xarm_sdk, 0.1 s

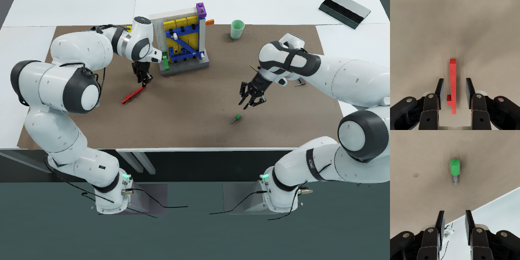R 298 -224 117, -36 44 -82, -78 -62 1, 28. L 470 275 53, -19 20 -96, -73 -68 0, 34. Camera -226 3 1034, 40 0 -92, -1 -100 0
right.set_servo_cartesian([298.5, -223.7, 116.6, 179.2, 34.9, -51.9])
right.set_gripper_position(274)
left.set_servo_cartesian([469.5, 274.9, 53.5, -179.9, 16.1, -46.8])
left.set_gripper_position(328)

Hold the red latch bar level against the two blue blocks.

right.set_servo_cartesian([297.0, -223.3, 117.2, 179.6, 34.9, -51.7])
right.set_gripper_position(278)
left.set_servo_cartesian([474.1, 274.4, 33.4, -180.0, 16.8, -46.5])
left.set_gripper_position(330)
